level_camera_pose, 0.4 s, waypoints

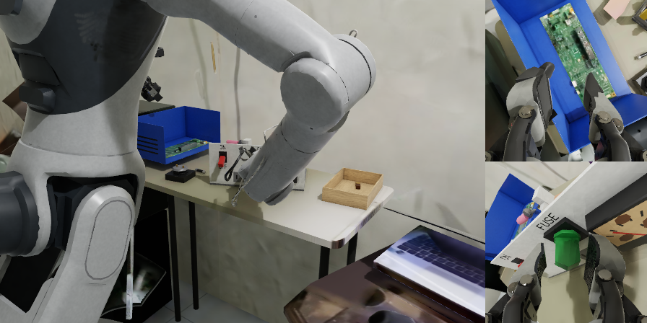R 51 355 1051, 1 17 98, 68 72 -13, 40. L -273 238 1343, 60 74 31, 47 -1 -88, 27. Camera 445, 0 32 95, 100 0 0
R513589513501517598568572487040 L432559586560574531547499412027

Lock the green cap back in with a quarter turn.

R512589512501514599563577489040 L432559586560574531547499412028
